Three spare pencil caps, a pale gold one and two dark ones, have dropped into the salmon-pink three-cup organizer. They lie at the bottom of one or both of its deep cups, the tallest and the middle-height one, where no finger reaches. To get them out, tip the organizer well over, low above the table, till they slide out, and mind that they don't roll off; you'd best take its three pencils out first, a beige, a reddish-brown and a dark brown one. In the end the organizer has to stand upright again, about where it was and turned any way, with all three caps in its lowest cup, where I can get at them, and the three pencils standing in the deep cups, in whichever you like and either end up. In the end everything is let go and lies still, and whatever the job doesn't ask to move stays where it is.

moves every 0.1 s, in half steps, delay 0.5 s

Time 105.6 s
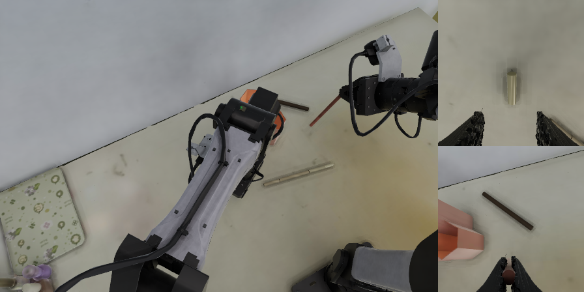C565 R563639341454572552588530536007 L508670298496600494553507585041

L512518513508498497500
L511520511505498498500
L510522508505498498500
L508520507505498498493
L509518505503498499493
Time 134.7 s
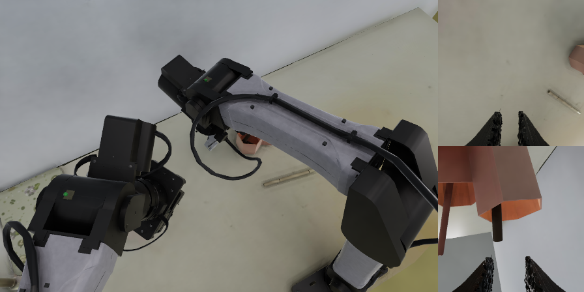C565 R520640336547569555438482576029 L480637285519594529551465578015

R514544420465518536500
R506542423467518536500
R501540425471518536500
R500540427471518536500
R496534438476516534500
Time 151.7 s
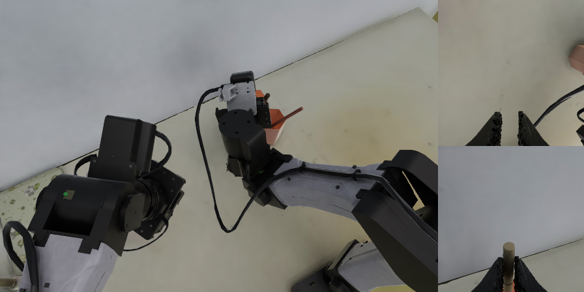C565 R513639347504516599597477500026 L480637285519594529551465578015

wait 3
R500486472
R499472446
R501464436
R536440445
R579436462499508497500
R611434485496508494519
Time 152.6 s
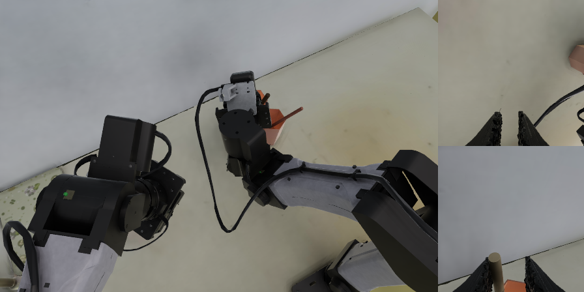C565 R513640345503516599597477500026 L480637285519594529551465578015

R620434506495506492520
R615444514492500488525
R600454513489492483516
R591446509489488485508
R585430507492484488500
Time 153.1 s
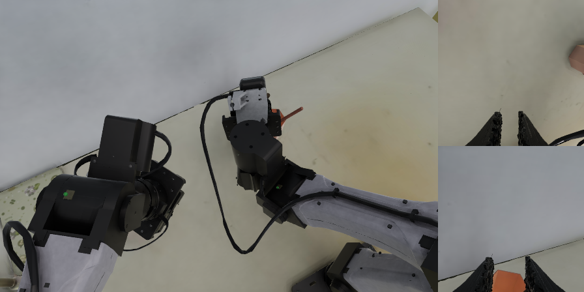C565 R524625338505512599599484497040 L480637285519594529551465578015

R543440504493482491500
R503462497495482492500
R474488494493480491500
R476490495495486492500
R482482495500490494500
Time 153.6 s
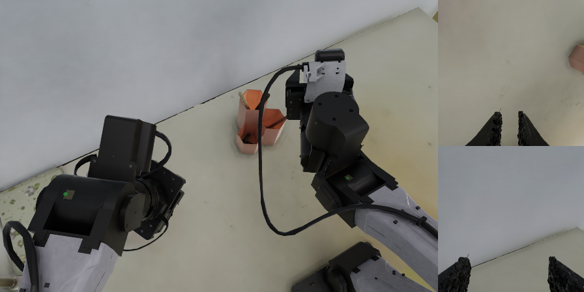C565 R549615342512514598598482491060 L480637285519594529551465578015

R487476495502494494500
R489474496506494496500
R494476498505496498500
R499482497
R500490500
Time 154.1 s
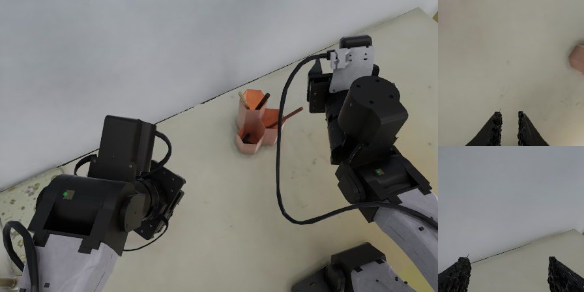C565 R551614342506518598598479497060 L480637285519594529551465578015

hold
hold
hold
hold
hold
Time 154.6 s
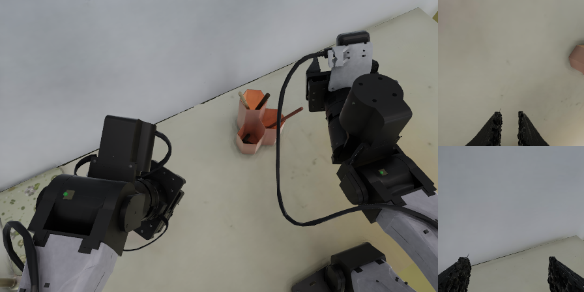C565 R550610342504516599597478499060 L480637285519594529551465578015

hold
hold
hold
hold
hold
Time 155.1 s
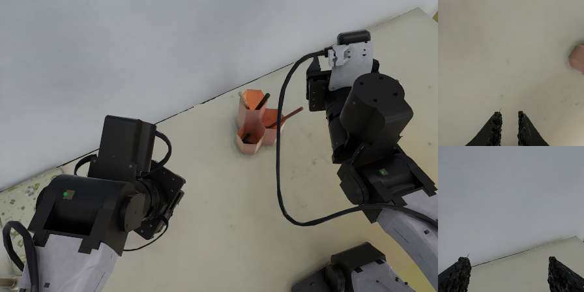C565 R550610342504516599597478499060 L480637285519594529551465578015

hold
hold
hold
hold
hold
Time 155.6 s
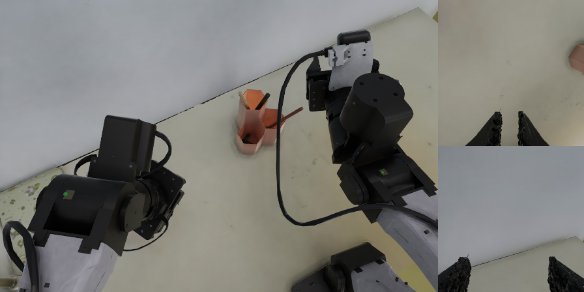C565 R550610342504516599597478499060 L480637285519594529551465578015

done
